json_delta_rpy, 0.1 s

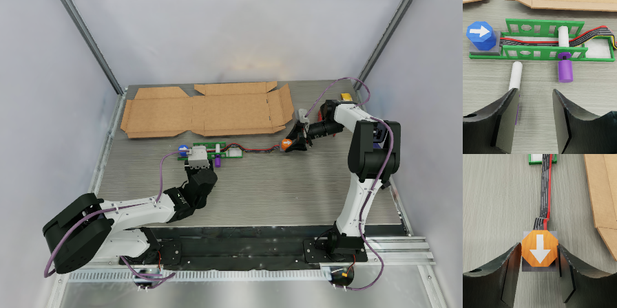R 382 -187 72, -1 90 -43, 100 -1 -3, 38. L 276 134 85, 93 1 -37, 2 -100 4, 40. Camera -112 24 853, 50 1 -87, -1 -100 -2

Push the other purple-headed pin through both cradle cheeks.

{"right": {"position": {"x": 0.8, "y": 7.7, "z": 6.9}, "rotation": {"roll": -0.1, "pitch": 0.0, "yaw": 0.2}, "grip": 0.00}, "left": {"position": {"x": -3.4, "y": 7.5, "z": -6.5}, "rotation": {"roll": 0.3, "pitch": 0.6, "yaw": -0.8}}}
